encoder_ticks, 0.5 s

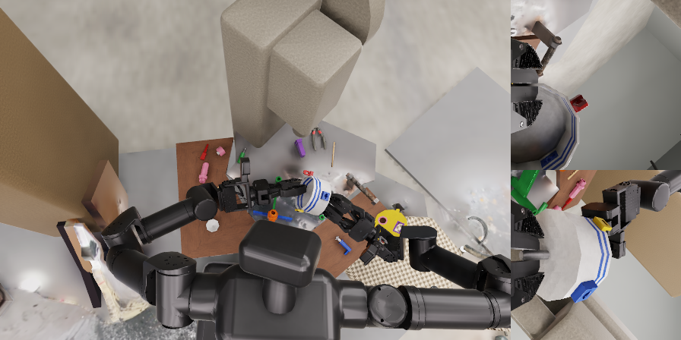R joints 90 -91 -37 -116 13 -39 -40, 303 -167 206, 56 83 5, 53 -40 74, 12. L joints -32 49 -64 -115 89 10 -16, 353 -88 193, 22 -97 -4, -65 -18 73, 3. Camera 20 58 1302, 32 1 -95, 6 -100 1
3071,1009,1627,726,2194,1608,1587,12,1689,2609,1325,736,3065,2162,1861,3

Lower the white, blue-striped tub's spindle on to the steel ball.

3071,1009,1627,725,2196,1610,1584,28,1690,2609,1322,736,3065,2162,1860,0
